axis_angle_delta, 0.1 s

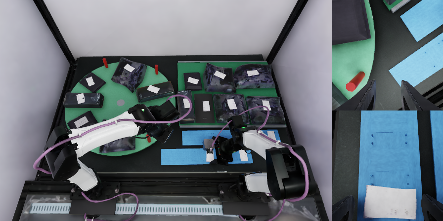R 158 -186 24, -3 55 -83, 100 4 -2, 69. L 206 28 149, 27 -18 -95, -57 -82 0, 26. Camera -166 -7 965, 51 2 -86, 2 -100 -2

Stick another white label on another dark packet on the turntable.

right position: 0.0 0.0 0.0; gripper: 6.8
left position: -1.7 -3.5 0.2; rotation: -0.41 -0.51 -0.76 13.2; gripper: 1.1
